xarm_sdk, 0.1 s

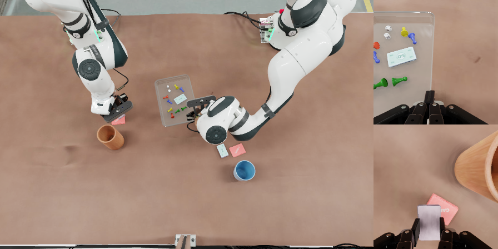R 443 -300 71, -1 -4 -100, 62 -79 2, 33. L 423 66 30, -60 -14 -78, -23 97 0, 2. Camera 866 32 1037, -35 -2 -94, 0 100 -2
right.set_servo_cartesian([443.0, -300.4, 71.0, 178.8, 1.9, 37.9])
right.set_gripper_position(313)
left.set_servo_cartesian([422.9, 65.5, 30.0, 180.0, -38.3, -166.7])
left.set_gripper_position(22)

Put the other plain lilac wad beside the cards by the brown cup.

right.set_servo_cartesian([451.1, -371.3, 51.0, 180.1, 0.2, 11.7])
right.set_gripper_position(0)
left.set_servo_cartesian([423.0, 65.4, 30.1, 180.0, -38.3, -166.7])
left.set_gripper_position(4)
